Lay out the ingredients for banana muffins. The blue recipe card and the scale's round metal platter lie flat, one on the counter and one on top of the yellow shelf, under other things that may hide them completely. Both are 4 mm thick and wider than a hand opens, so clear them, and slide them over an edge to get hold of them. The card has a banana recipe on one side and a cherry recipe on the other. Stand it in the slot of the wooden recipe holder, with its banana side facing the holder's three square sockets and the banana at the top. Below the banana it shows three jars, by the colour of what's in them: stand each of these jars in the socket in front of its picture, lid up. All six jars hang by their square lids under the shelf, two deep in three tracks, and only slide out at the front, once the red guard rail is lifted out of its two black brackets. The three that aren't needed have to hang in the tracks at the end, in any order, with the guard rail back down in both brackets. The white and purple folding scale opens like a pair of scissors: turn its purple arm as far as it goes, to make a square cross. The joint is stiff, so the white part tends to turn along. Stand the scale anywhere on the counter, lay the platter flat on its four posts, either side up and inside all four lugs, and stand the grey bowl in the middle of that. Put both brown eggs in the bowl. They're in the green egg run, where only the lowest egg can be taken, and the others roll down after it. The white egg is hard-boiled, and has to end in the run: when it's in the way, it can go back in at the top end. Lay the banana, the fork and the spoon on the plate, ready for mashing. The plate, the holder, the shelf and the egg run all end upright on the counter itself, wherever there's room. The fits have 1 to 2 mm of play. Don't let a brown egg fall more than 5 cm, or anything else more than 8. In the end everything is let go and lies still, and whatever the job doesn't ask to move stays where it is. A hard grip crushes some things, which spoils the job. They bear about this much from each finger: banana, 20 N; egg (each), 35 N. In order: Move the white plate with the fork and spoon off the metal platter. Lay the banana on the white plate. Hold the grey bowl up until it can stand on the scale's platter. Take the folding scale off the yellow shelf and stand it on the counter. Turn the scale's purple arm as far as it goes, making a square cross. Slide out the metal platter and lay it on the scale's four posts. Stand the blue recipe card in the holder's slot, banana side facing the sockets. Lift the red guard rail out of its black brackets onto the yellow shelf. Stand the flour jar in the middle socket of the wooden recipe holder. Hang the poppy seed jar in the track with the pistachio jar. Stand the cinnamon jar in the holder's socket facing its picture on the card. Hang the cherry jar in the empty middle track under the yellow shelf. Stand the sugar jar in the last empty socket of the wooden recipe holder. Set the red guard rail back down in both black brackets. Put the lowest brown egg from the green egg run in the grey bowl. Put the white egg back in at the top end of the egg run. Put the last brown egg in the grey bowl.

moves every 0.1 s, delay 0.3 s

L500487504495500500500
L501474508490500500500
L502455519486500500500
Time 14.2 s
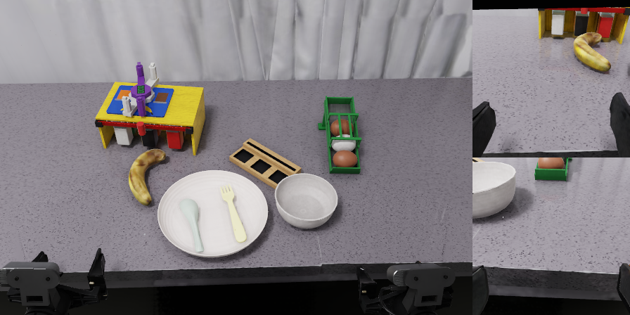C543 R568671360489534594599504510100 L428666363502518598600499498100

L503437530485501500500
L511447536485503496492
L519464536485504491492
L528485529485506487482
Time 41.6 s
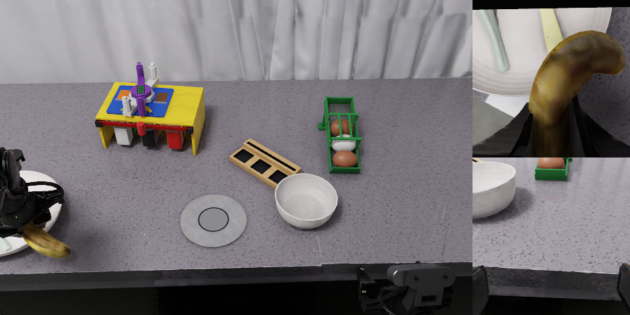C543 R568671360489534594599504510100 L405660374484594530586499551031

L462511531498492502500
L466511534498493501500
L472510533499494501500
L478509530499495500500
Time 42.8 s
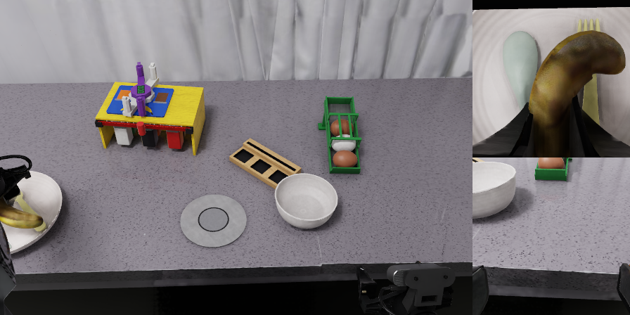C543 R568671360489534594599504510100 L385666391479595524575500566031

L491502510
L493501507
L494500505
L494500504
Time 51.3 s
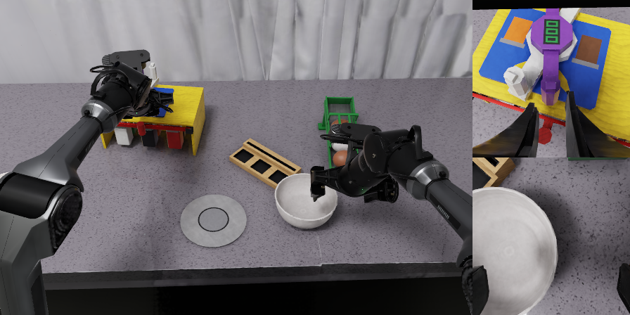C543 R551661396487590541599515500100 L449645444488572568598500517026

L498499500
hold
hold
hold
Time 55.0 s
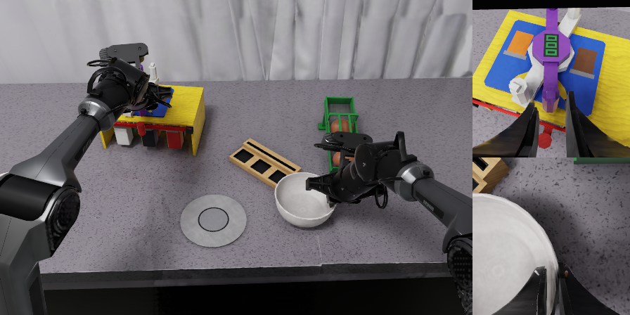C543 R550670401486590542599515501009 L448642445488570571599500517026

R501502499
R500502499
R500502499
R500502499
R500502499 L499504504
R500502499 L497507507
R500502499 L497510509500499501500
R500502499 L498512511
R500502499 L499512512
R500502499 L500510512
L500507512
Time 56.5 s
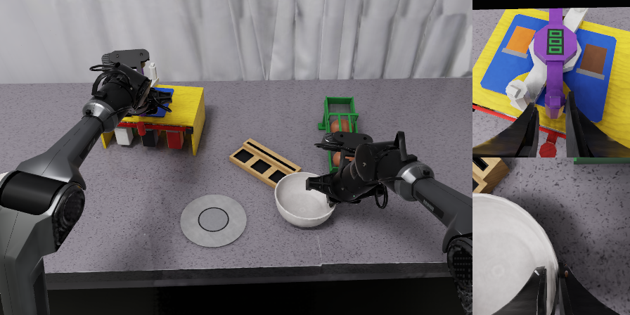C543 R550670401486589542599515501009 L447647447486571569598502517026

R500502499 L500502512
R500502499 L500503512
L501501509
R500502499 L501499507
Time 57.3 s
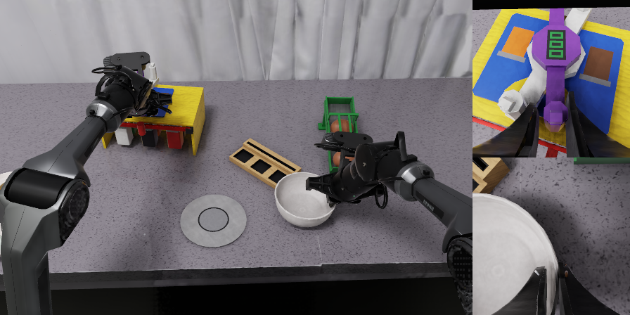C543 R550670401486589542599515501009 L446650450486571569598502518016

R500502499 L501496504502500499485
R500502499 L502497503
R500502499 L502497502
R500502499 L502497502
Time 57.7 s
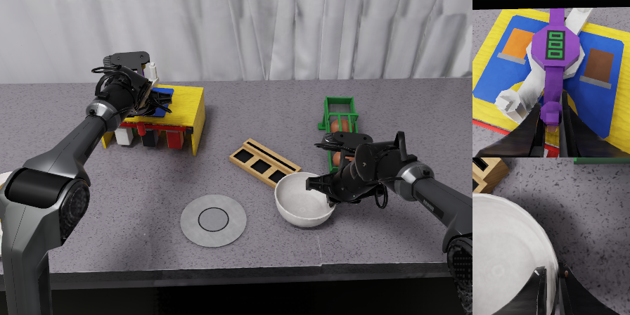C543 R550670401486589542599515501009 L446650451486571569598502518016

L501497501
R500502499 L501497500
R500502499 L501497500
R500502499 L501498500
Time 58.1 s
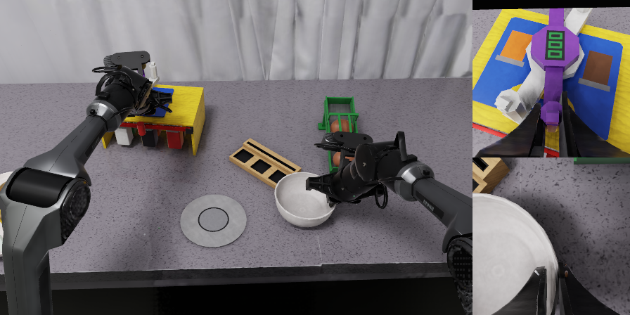C543 R550670401486589542599515501009 L446650452486570570598502518016

R500502499 L500498500
R500502499
R500502499
R500502499
hold
R507487500499503500492 L500490501502501500490
R515472501499505500492 L501480503504501500490
R527467503500509500492 L500478501504501500490
R534463507503511500492 L499481499
R538462510505513500492 L499487496
R526467508506509500492 L498492496
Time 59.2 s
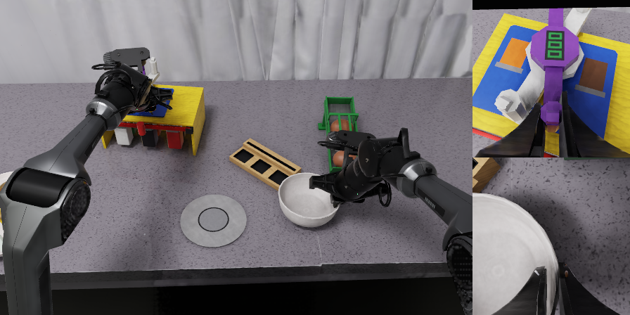C543 R553669401487591539599514498009 L447647453487568572599500517016

R528471508506510500492 L499495493497500500490
R533474508506511500492 L499497491496500500490
R541474510507513500492 L500497489495500500490
R530477508507509500492 L499498491497500501490
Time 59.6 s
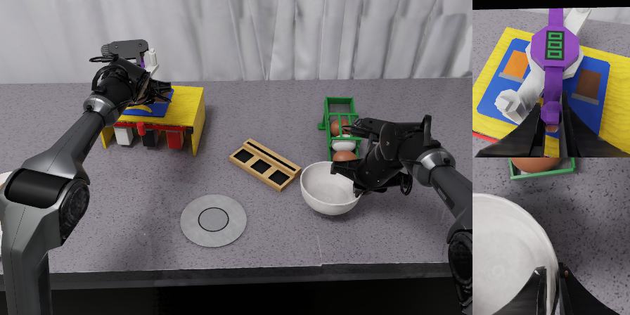C543 R564664403493592539598514486009 L447643453488567573599500517016

R529480510507509499492 L499498494
R533482512507510499492 L499499496
R540482515507513500492 L499501497
R530482513507509499492 L499501497
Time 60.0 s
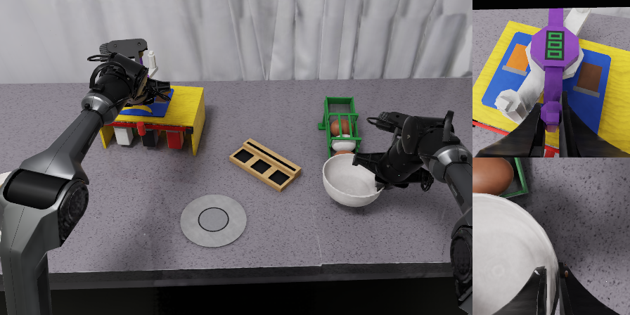C543 R575662404498591541596514474009 L447642451488569571599500517016

R529486512507509499492 L499502497
R528488512507509499492 L499502497
R531490512507510499492 L500502498
R528488511507509499492 L500502499
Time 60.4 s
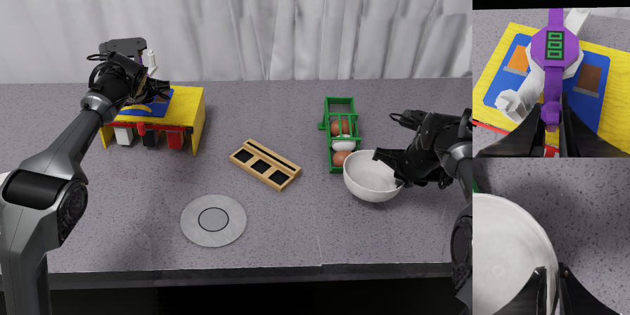C543 R585663406502591541592514464009 L447642450488569571598500517016

R519485510507507499492
R515485510507506499492
R513485510506505499492
R513486509506505499492
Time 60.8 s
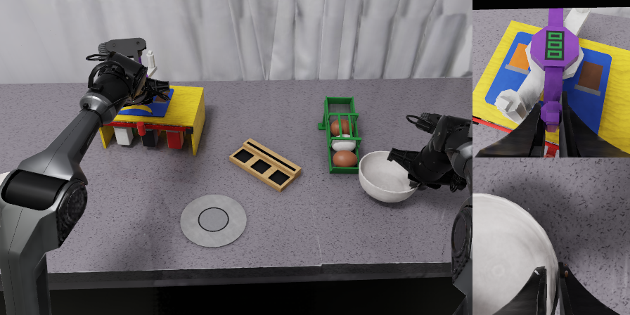C543 R594666407506592540589513456009 L446642450487570571598501517016

R512485509506504499492
R511484509507504498492
R510484509507504498492
R510484509507504498492
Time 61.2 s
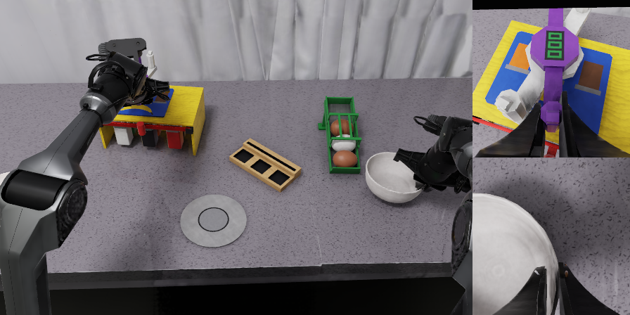C543 R597668408507592539586514452009 L446642450487570571598501517016

R509484508506504498492
R507483507506503498492
R505481507507502498492
R504480507507501498492
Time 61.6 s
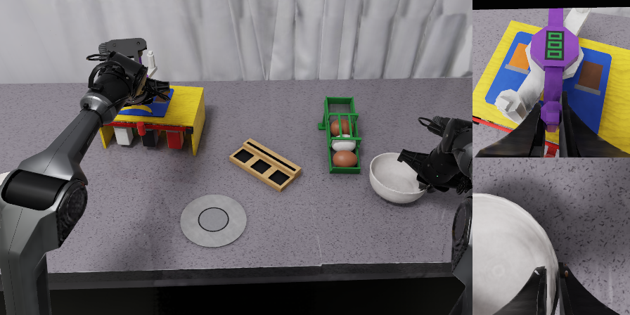C543 R600670409508592539585514449009 L446642450487570571599501517016

R504480507507501498492
R503480506506501498492
R502482506506500498492
R501484504505500499492
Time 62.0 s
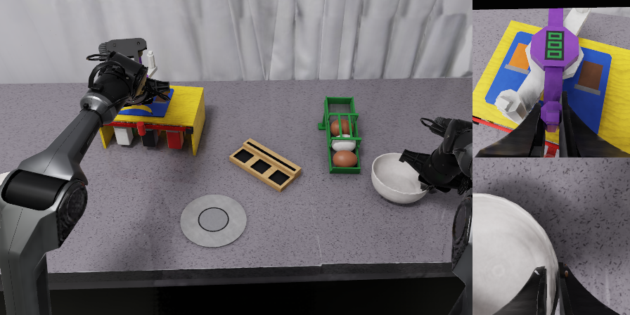C543 R601670409509592539584514448009 L446642450487570571599501517016

R501489502503500499492
R501494501
hold
hold
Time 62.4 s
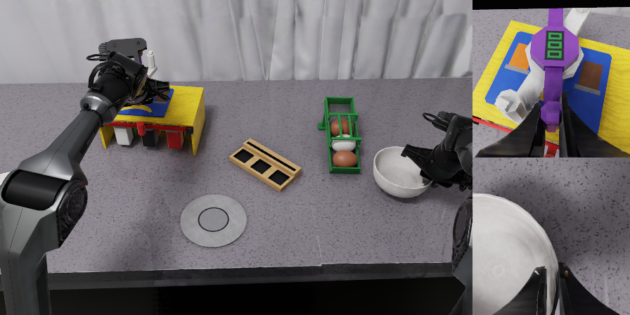C543 R601666410510590543584515448009 L446642450487570571599501517016

hold
L512500491500504499490
L524500481500508499490
L523498483501508498490
L529493481502509497490
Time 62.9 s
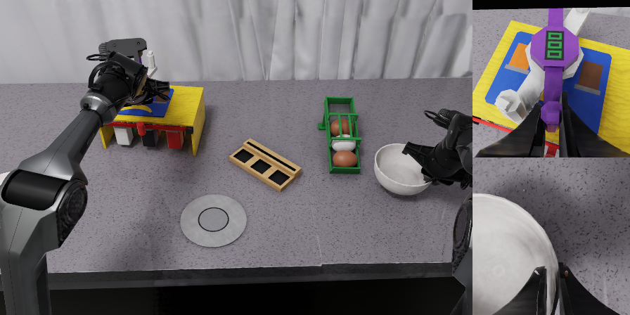C543 R602665411510590543584515448009 L447642449487570570599501517016

L531493479503510496490
L536494475502512496490
L530495480502510497490
L530496480502510497490
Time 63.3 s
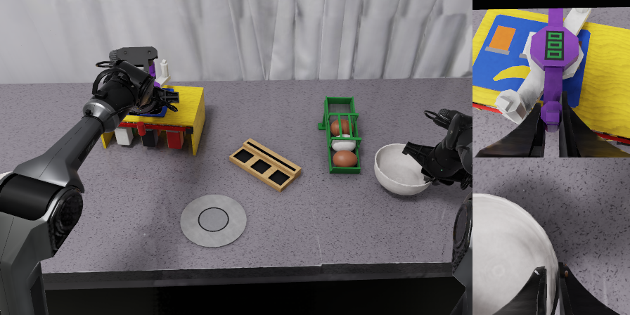C543 R602665411510590543584515448009 L454643443493571570600502508016

L532496477502510497490
L536497474502512497490
L530497480501509497490
L530498480501509497490
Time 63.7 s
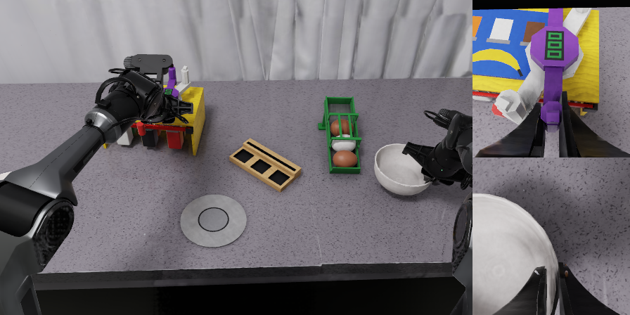C543 R602665411510590543584515448009 L463643435502571571600501497016

L532500478501510497490
L536502474501512497490
L530501481501509497490
L530502480501509497490
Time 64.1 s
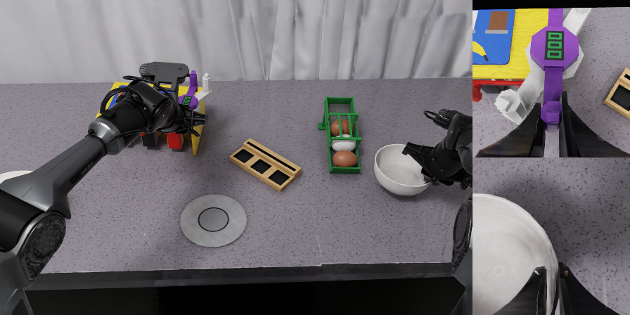C543 R602666410510590543584515448009 L473642426511570570599500485016

L532504478501510498490
L535506474501511499490
L536508473501511499490
L536510474501510499490
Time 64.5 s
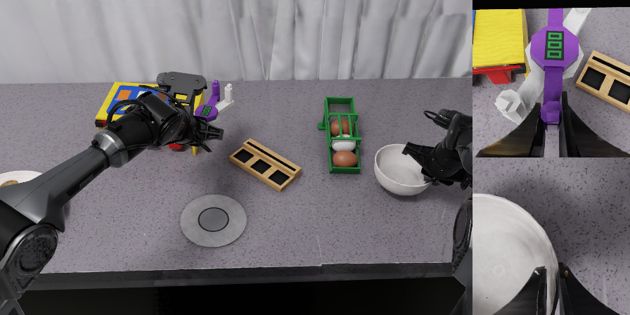C543 R602666410510590543584515448009 L481643419518570569597500475016

L536512474501509498490
L527509482500506497490
L526511481500506497490
L528512479500506498490
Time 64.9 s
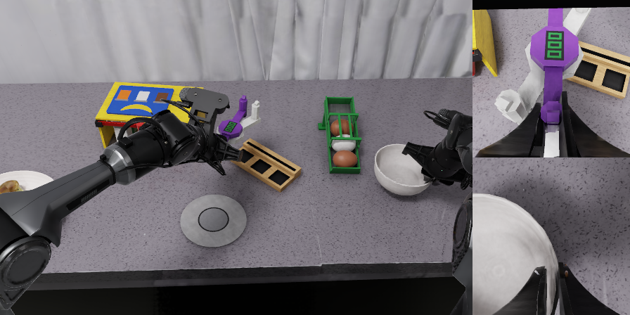C543 R602666410510590543584515448009 L494646409526569567592502462016

L533515475500507498490
L526512481500506498490
L526513482499506498490
L528516480499506499490
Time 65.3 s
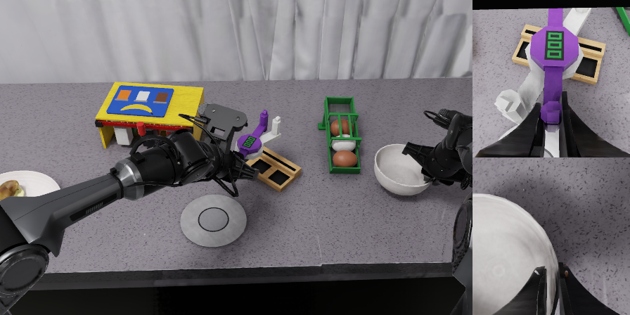C543 R602666410510590543584515448009 L502649401532569565589502455016

L533519475499507500490
L527518481498505500490
L526519481498506500490
L528520479498506500490
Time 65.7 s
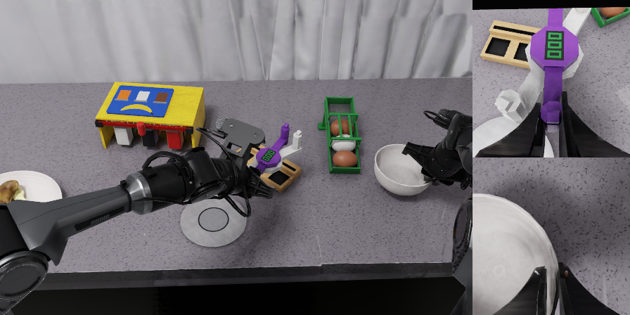C543 R602666410510590543584515448009 L510651394538568563585501448016

L532522475498507500490
L526519480498505500490
L526521483498505500490
L527522486499505500490
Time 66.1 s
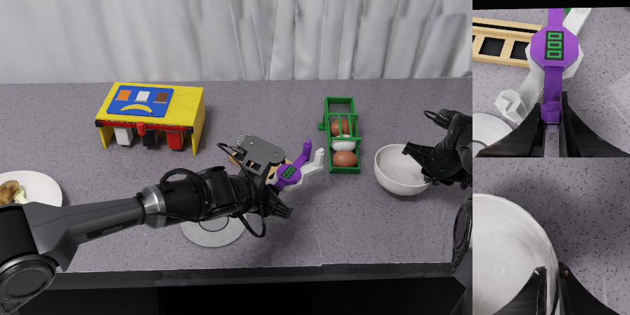C543 R602666410510590543584515448009 L519655387543568560581501441016

L529523486499505500490
L527520487499505500490
L518512493499503500490
L514510500
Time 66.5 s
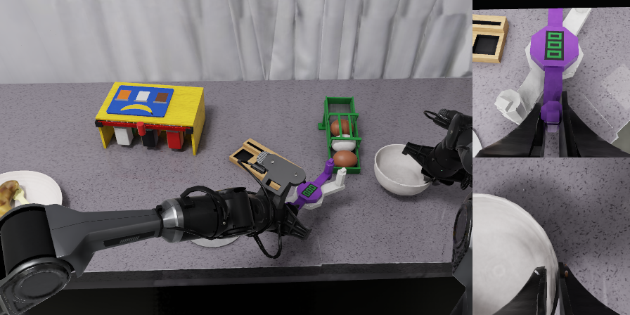C543 R602666410510590543584515448009 L526660382546568557577501437016

L512509505
L511510507499500499490
L509510506
L508508507
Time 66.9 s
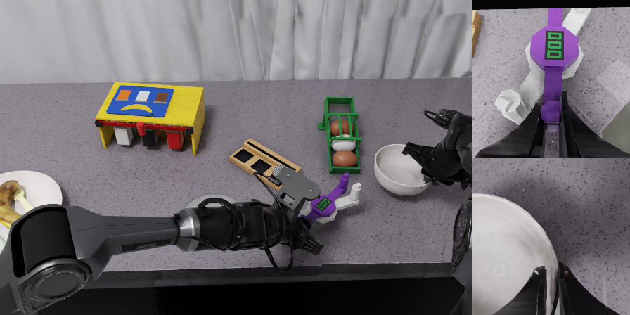C543 R602666410510590543584515448009 L531665379548569555574501433016

L507507508
L506507508499499499490
L506507508
L504504508
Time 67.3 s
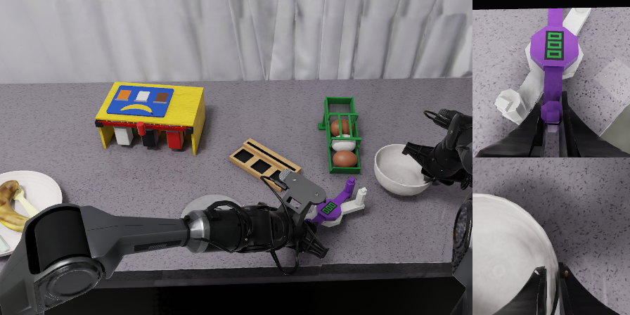C543 R602666410510590543584515448009 L534668380549569553573501432016

L502502507
L501500507
L501499506
L500499506
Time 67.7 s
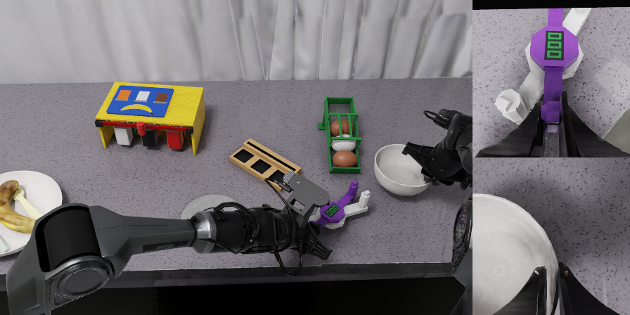C543 R602666410510590543584515448009 L536670380549569553573501431016

L500500505
L500500504
L500500502
hold
hold
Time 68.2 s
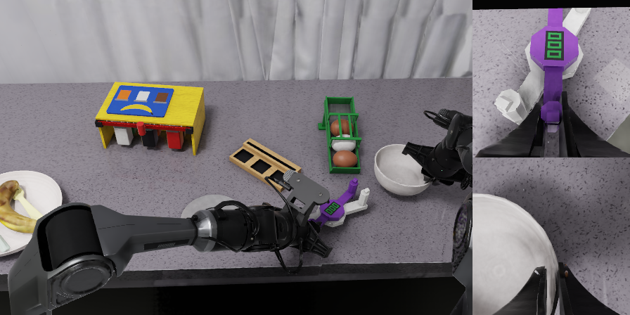C543 R602666410510590543584515448009 L536670381549569553573501432016

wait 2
L499504500
L499507500
L499509500
L499509500
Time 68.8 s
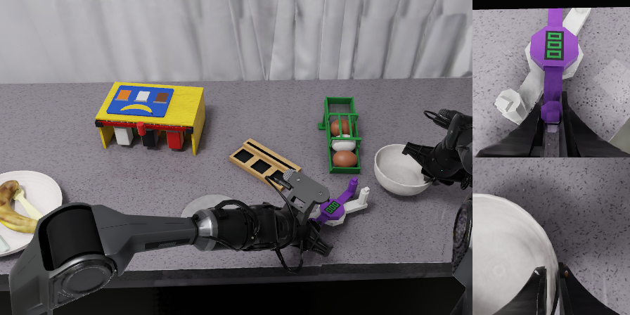C543 R602666410510590543584515448009 L536670382549569553574500432016

L498511499
L498513499
L498513499
L498513498
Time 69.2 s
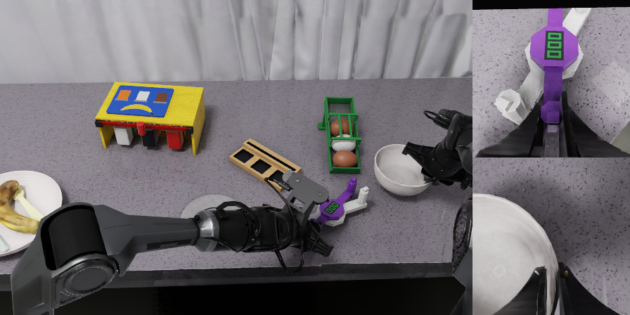C543 R602666410510590543584515448009 L537671382550568554574498433016

L499513497
L499512497
L498509497500502502514
L498507497500502502508
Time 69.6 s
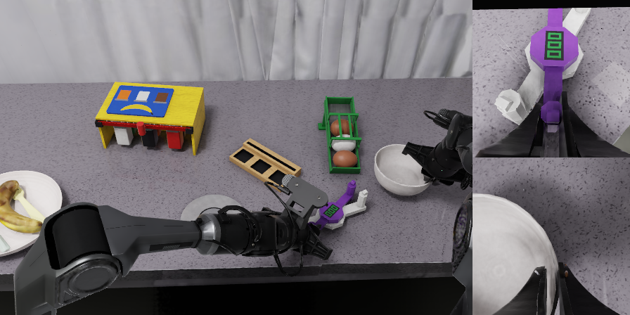C543 R602666410510590543584515448009 L537673382550568554574498433016

L497506498500502502506
L495506498
L495507498500500503500
L495507498500500503500
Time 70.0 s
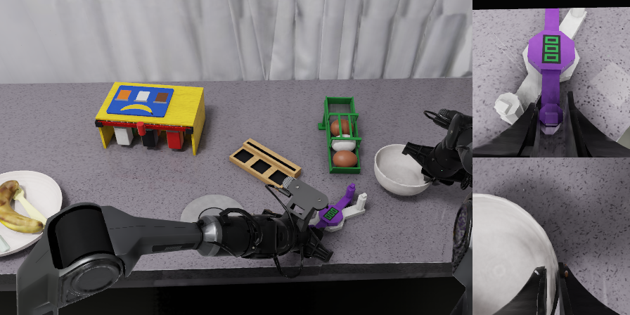C543 R602666410510590543584515448009 L538674382551568553574498433025

L495506498
L495505499
L496503500
L498501501
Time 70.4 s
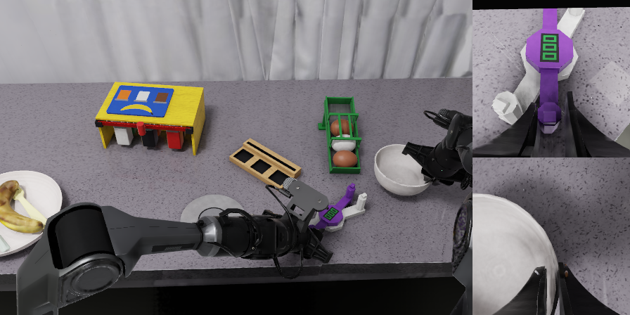C543 R602666410510590543584515448009 L537675382551568553573498432024

hold
hold
hold
hold
